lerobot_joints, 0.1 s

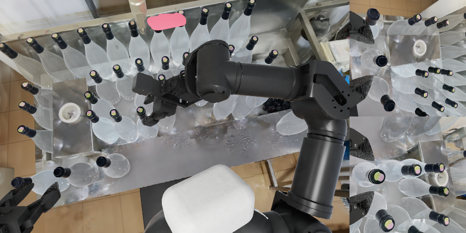R joints 69 -156 -92 -100 -109 60 -2, 412 114 215, 12 56 -82, 97 -25 -2, 60. L joints -75 142 -27 -129 147 81 8, 208 393 338, 56 -8 -83, -12 -99 1, 60. Camera 157 47 944, 29 -5 -96, -16 -99 0
{"right_j1.pos": 68.8, "right_j2.pos": -155.6, "right_j3.pos": -91.8, "right_j4.pos": -100.2, "right_j5.pos": -109.1, "right_j6.pos": 59.8, "right_j7.pos": -1.5, "right_grip.pos": 64, "left_j1.pos": -75.4, "left_j2.pos": 142.0, "left_j3.pos": -27.1, "left_j4.pos": -129.0, "left_j5.pos": 146.5, "left_j6.pos": 80.6, "left_j7.pos": 8.4, "left_grip.pos": 65}

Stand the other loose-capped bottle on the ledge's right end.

{"right_j1.pos": 70.1, "right_j2.pos": -157.1, "right_j3.pos": -90.8, "right_j4.pos": -98.8, "right_j5.pos": -105.8, "right_j6.pos": 59.5, "right_j7.pos": 1.7, "right_grip.pos": 56, "left_j1.pos": -75.4, "left_j2.pos": 142.0, "left_j3.pos": -27.1, "left_j4.pos": -129.0, "left_j5.pos": 146.5, "left_j6.pos": 80.6, "left_j7.pos": 8.4, "left_grip.pos": 64}
